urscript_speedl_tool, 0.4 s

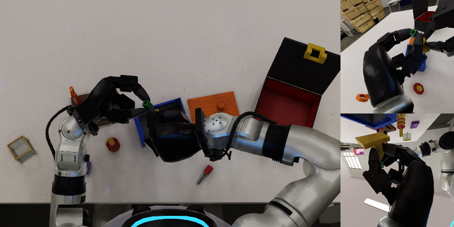R -25 769 262, -36 51 78, -78 30 -55, 11, tips 6 76 128, 5 95 124, -40 44 61. L -57 737 285, 97 -2 -24, -24 12 -96, 12, tips -1 -77 129, -1 -93 130, -41 -42 56. Camera 874, -1 94 34, 100 1 0

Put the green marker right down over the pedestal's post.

speedl(in_tool([0.000, 0.000, 0.000, 0.00, 0.00, 0.00]), a=5) # right
rq_move(255) # right
set_thumb([0.000, 0.000, 0.000]) # right
set_index([0.000, 0.000, 0.000]) # right
set_middle([0.000, 0.000, 0.000]) # right
speedl(in_tool([-0.014, 0.004, 0.009, 0.00, 0.00, 0.00]), a=5) # left
rq_move(255) # left
set_thumb([0.000, 0.000, 0.000]) # left
set_index([0.000, 0.000, 0.000]) # left
set_middle([0.000, 0.000, 0.000]) # left
